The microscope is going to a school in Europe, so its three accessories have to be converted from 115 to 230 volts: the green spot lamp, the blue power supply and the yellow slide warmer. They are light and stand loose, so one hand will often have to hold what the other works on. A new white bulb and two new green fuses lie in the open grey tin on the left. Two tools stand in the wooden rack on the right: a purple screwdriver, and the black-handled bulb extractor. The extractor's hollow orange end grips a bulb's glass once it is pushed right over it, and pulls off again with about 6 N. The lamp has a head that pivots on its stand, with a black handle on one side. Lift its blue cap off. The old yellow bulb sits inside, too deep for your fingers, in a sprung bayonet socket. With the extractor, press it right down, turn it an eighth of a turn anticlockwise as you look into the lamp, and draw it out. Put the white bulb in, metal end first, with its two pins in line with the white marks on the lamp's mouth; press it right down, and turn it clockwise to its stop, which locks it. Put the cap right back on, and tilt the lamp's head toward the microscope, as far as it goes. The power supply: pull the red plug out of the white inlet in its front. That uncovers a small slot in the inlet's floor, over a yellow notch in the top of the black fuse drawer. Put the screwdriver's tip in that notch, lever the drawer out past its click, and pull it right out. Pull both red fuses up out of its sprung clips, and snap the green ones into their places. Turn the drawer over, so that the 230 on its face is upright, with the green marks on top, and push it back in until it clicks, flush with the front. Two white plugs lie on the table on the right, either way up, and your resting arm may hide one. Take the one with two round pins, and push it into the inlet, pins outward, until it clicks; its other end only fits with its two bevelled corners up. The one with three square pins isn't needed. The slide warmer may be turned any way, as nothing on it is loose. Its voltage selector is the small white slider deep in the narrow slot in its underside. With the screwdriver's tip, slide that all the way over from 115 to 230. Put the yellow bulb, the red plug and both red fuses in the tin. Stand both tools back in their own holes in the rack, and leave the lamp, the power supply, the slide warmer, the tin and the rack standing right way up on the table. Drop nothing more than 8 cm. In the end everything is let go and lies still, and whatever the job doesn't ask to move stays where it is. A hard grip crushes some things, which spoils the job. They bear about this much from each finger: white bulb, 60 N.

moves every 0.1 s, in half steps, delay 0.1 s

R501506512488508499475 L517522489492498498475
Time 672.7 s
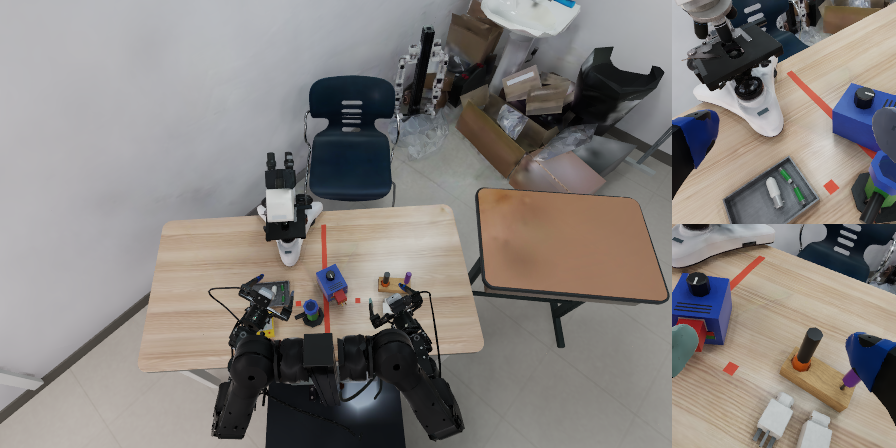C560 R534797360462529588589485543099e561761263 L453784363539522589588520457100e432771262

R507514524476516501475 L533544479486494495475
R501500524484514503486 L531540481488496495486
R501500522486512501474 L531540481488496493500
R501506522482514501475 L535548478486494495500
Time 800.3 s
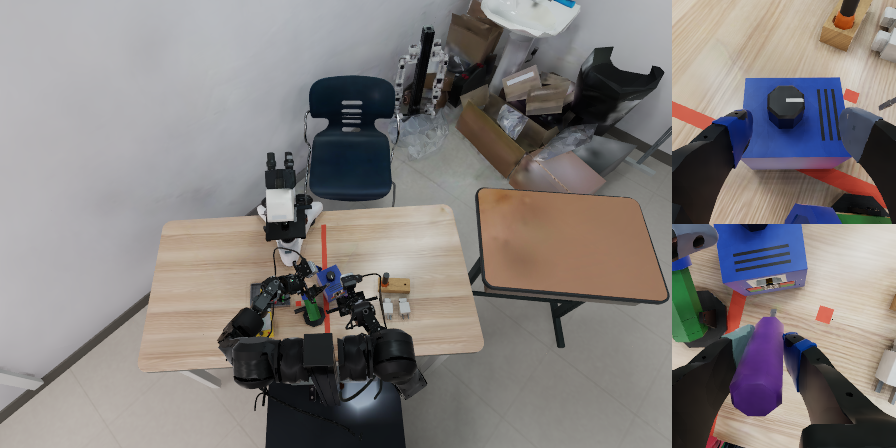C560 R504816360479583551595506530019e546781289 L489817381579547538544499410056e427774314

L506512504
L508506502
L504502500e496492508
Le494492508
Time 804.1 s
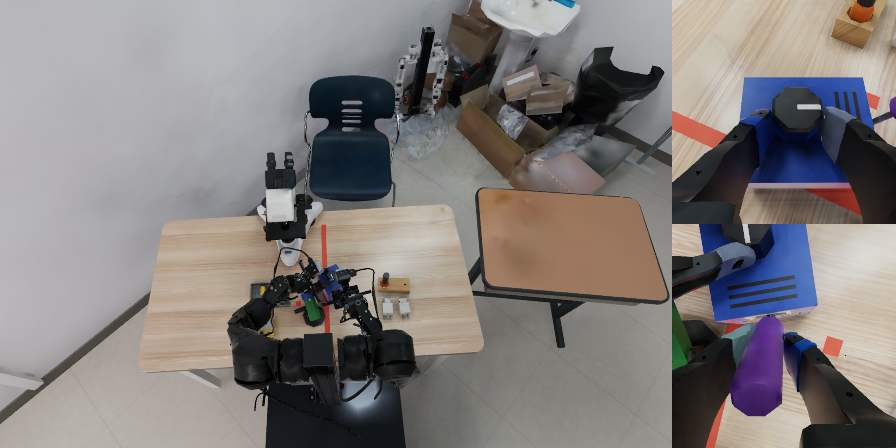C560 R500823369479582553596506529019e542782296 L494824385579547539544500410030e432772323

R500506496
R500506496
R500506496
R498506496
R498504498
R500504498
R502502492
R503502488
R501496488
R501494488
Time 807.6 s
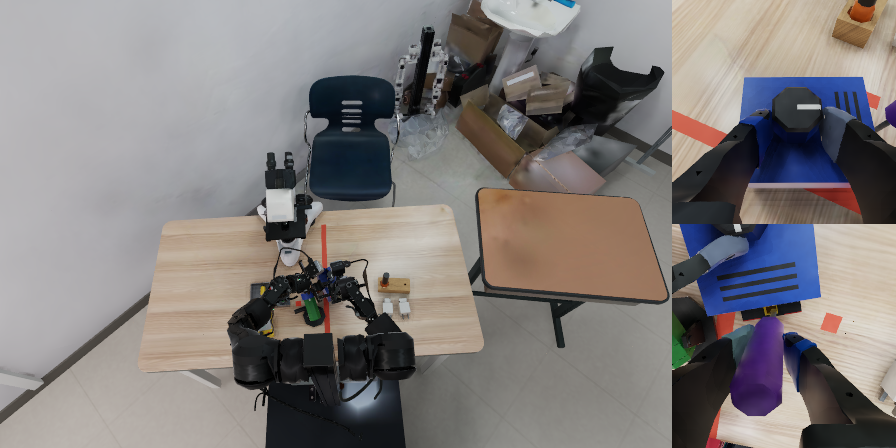C560 R500825368490595530596501528019e540781311 L494825385579547539544500410030e432772323

R511502484
R511502484
R513500485500502500490
R511500486
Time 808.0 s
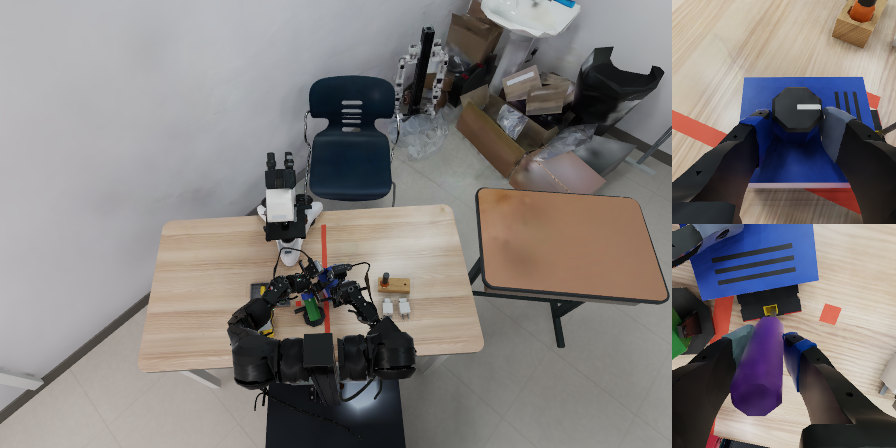C560 R502825365490595530596501528019e542781308 L494825385579547539544500410030e432772323

R506500490
R504500496
hold
hold
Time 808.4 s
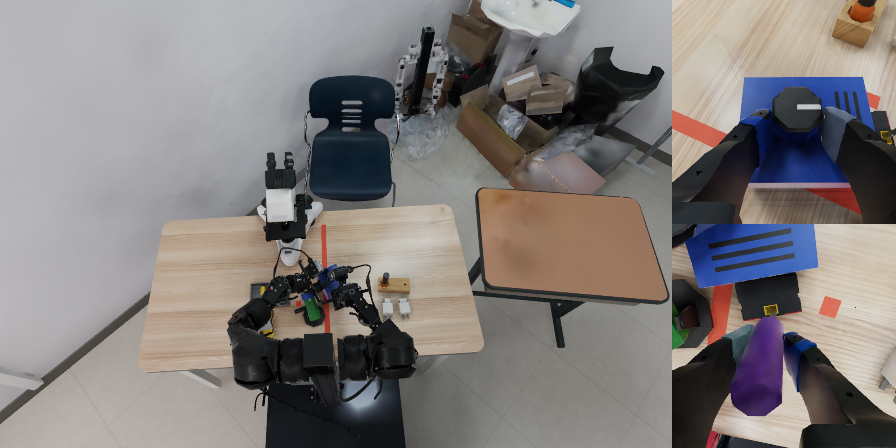C560 R502826364490595530596501528019e543781307 L494825385579547539544500410030e432772323

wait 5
R502490502
R502482504
R504470506
R508460506
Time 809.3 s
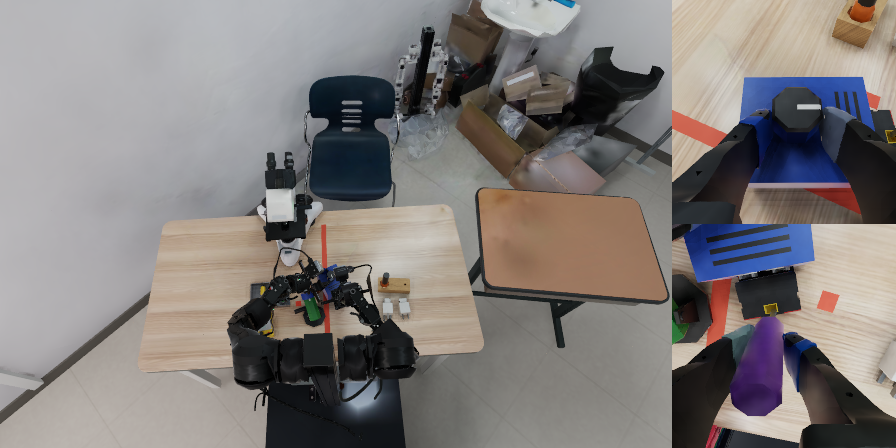C560 R503823363491596528596501528019e544780307 L494825385579547539544500410030e432772323

R533464513
R559474521
R557484519502502498490
R555484516500504498490
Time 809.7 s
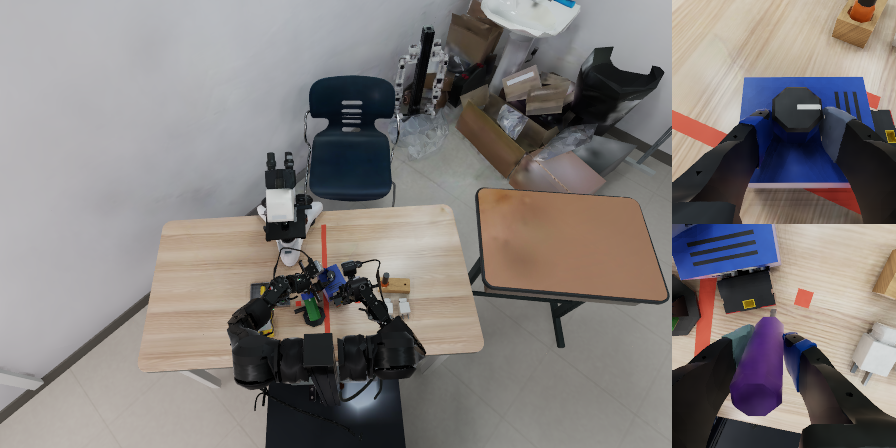C560 R513818366492595529596500526019e549779308 L494825385579547539544500410030e432772323

R557484515498502500490
R571484521500504498490
R571482521500506498490e550472510
R571484521e552468510
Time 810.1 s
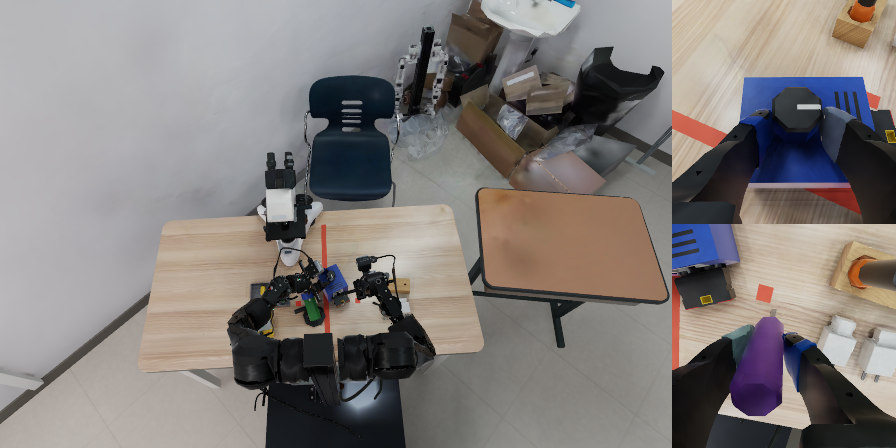C560 R523815368490596527597503525019e556775308 L494825385579547539544500410030e432772323

R575484523500504496490
R571490523498504498490
R573492527498506498490
R573496527500508498490
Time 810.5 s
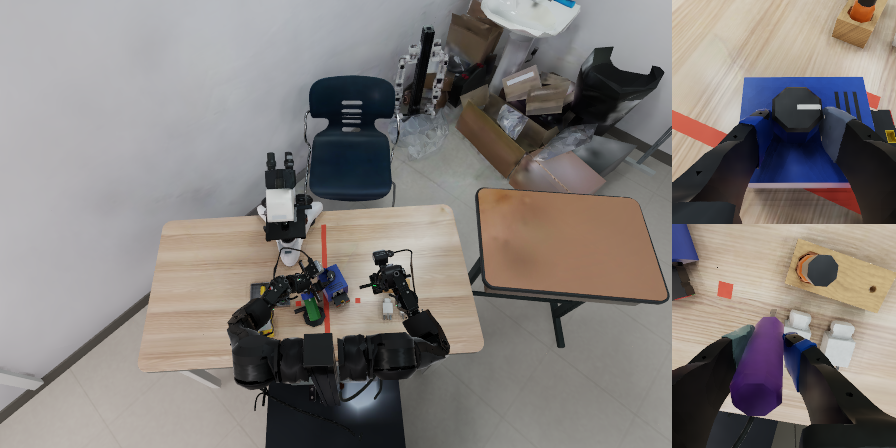C560 R537813372493596525597501523019e563770309 L494825385579547539544500410030e432772323

R571504531500508500490e528472511
R569512531498506500490e523472517
R573514529496506496490
R557516523496506498490
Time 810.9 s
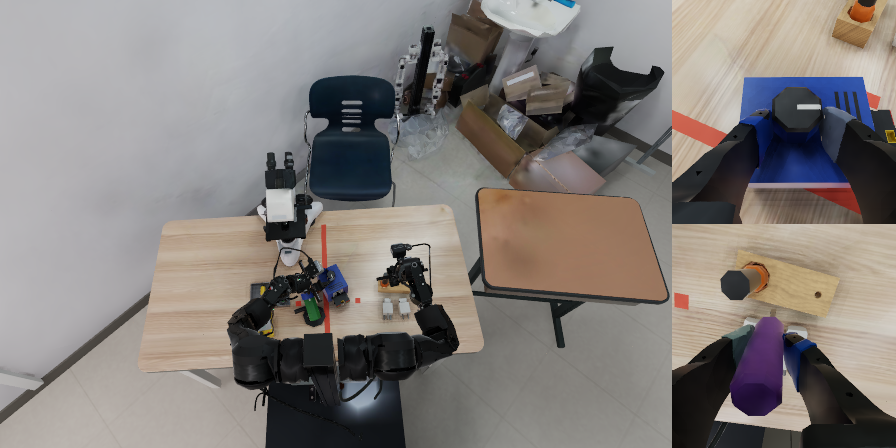C560 R551814378495597525598501519019e567766312 L494825385579547539544500410030e432772323

R547516520496506498490
R539514518496506498490
R527510513
R510514506
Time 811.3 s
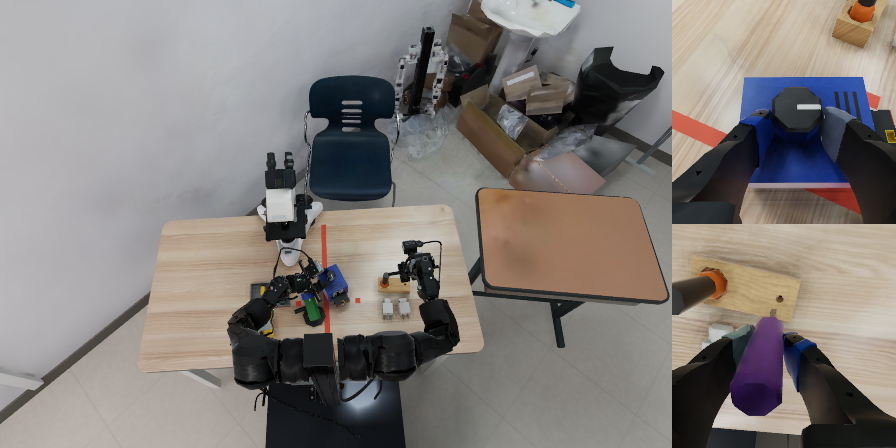C560 R559816381497597523599500515019e567765314 L494825385579547539544500410030e432772323

R498520502
R494522500
R492520498498498502490
R494514496
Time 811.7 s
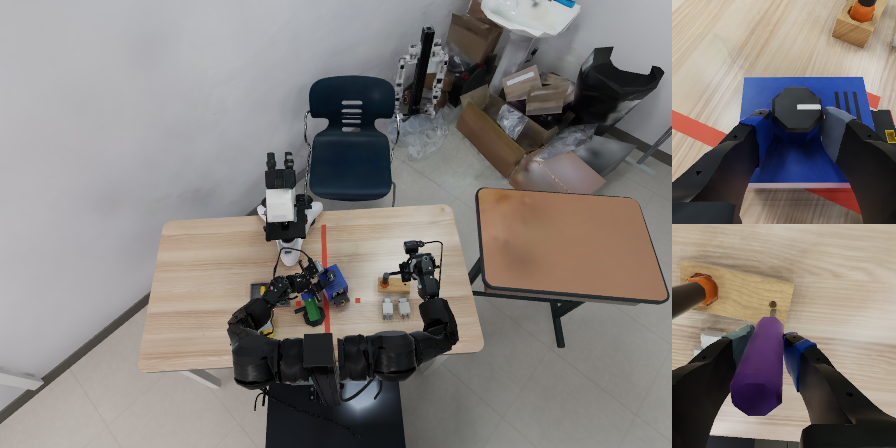C560 R560819381497597524599500515019e566765315 L494825385579547539544500410030e432772323

R496516498
R496518500
R496520498
R496514500
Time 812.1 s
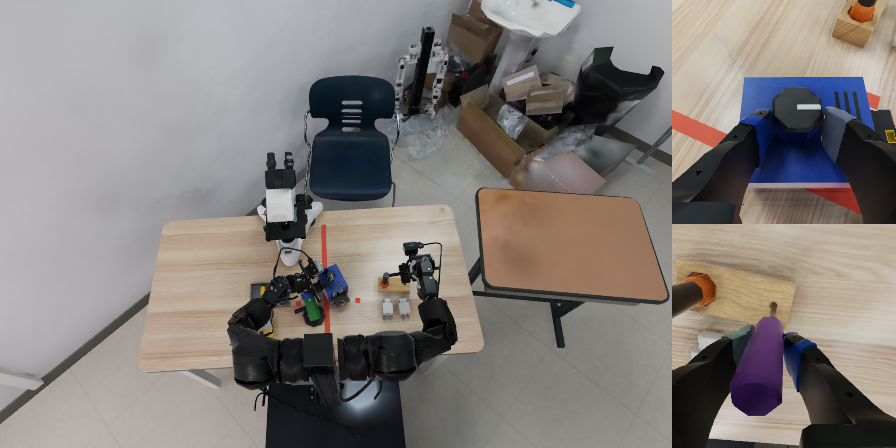C560 R559821381497597524599500515019e566766315 L494825385579547539544500410030e432772323

R496508498
R496504500
R496504500
R496504500
R496504500
hold
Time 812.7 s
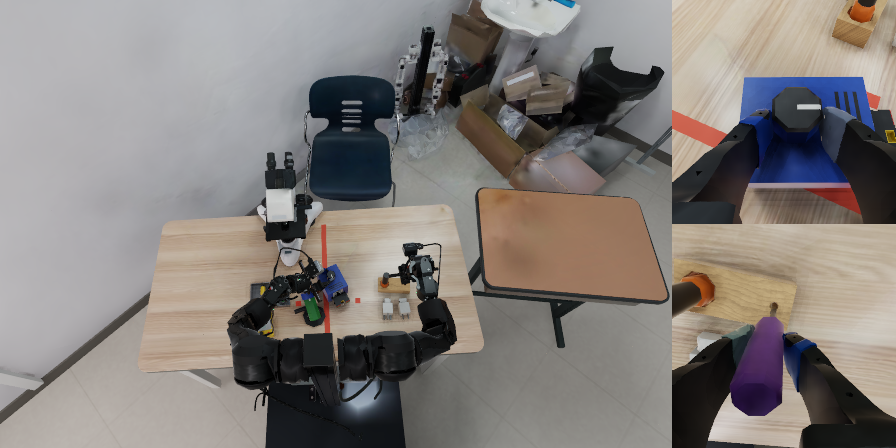C560 R559822381497597523599500515019e566766315 L494825385579547539544500410030e432772323

hold
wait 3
R502504498
R502510494
R502508494
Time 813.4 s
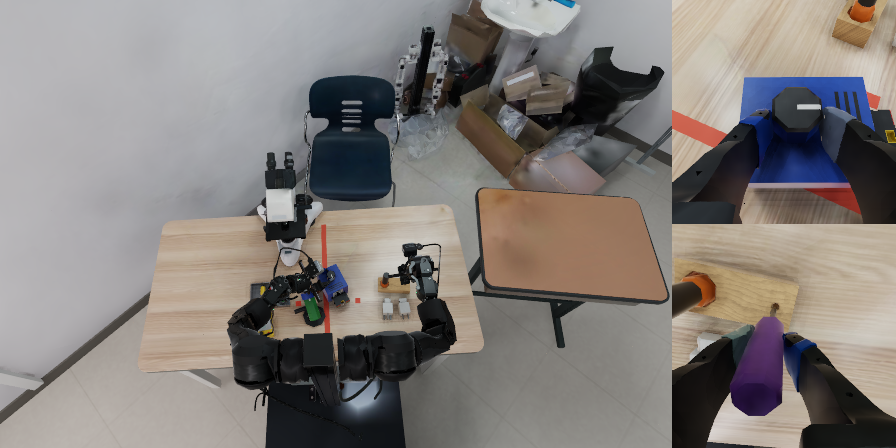C560 R559823381496597523599500515019e565766315 L494825385579547539544500410030e432772323

R500508496
R500508500
R500510500
R500512500
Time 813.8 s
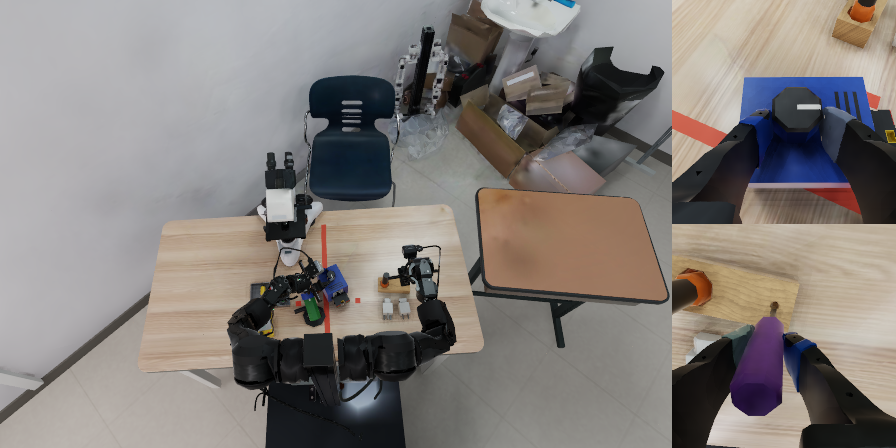C560 R559825380496597523599500515019e565767314 L494825385579547539544500410030e432772323

R500512500
R500512500
R500514500
R500516502
